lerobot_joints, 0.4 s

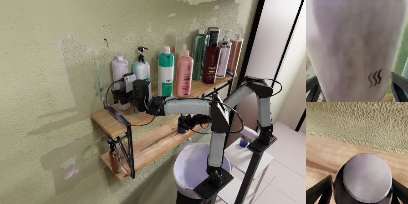R joints 49 109 55 17 27 18, 372 80 527, 81 24 -53, 29 -96 0, 73. L joints 37 94 84 8 41 0, 458 436 847, 100 -7 -2, -7 -100 1, 98. Camera -312 861 1325, 66 -52 -54, -62 -79 1
{"right_j1.pos": 49.0, "right_j2.pos": 108.6, "right_j3.pos": 55.3, "right_j4.pos": 16.8, "right_j5.pos": 27.1, "right_j6.pos": 18.3, "right_grip.pos": 75, "left_j1.pos": 37.0, "left_j2.pos": 93.7, "left_j3.pos": 84.4, "left_j4.pos": 8.1, "left_j5.pos": 41.0, "left_j6.pos": 0.1, "left_grip.pos": 99}

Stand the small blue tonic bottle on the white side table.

{"right_j1.pos": 48.8, "right_j2.pos": 108.6, "right_j3.pos": 55.3, "right_j4.pos": 16.8, "right_j5.pos": 27.4, "right_j6.pos": 18.3, "right_grip.pos": 16, "left_j1.pos": 37.0, "left_j2.pos": 93.7, "left_j3.pos": 84.4, "left_j4.pos": 8.1, "left_j5.pos": 41.0, "left_j6.pos": 0.1, "left_grip.pos": 100}
